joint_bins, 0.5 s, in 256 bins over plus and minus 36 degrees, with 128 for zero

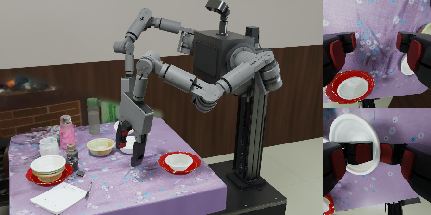R joints 14 76 128 71 -48 43 64, 466 -199 62, 9 16 -98, -50 -85 -19, 1. L joints -154 -84 131 -64 -53 98 -57, 583 240 119, 10 -28 -95, 25 -92 30, 106. Camera 945 1678 881, -32 -88 -34, -94 34 0

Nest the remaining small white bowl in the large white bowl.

144 126 135 126 133 148 126 0 128 128 128 128 128 128 128 255
